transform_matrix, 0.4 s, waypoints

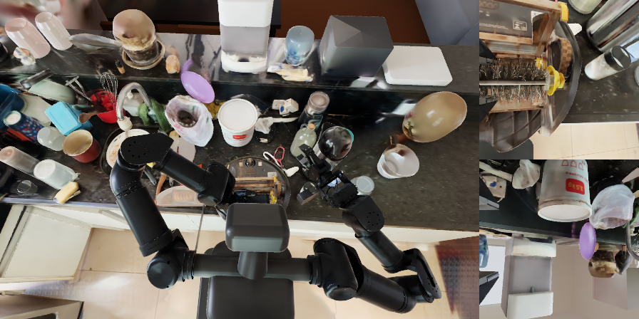R 402 -183 320, 81 56 -14, 11 9 99, 65. L 259 -18 141, 27 -49 -83, -96 -6 -27, 33. Camera -9 36 1147, 41 1 -91, 4 -100 1
right matrix: -0.570 0.105 0.815 0.402 0.821 0.092 0.563 -0.183 -0.016 0.990 -0.139 0.320; gripper: 0.065
left matrix: -0.083 -0.961 0.265 0.259 -0.871 -0.060 -0.488 -0.018 0.485 -0.272 -0.831 0.141; gripper: 0.033

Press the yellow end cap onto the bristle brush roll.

right matrix: -0.570 0.103 0.815 0.403 0.821 0.093 0.563 -0.183 -0.018 0.990 -0.138 0.320; gripper: 0.066
left matrix: -0.082 -0.961 0.264 0.260 -0.873 -0.059 -0.484 -0.018 0.481 -0.271 -0.834 0.127; gripper: 0.000
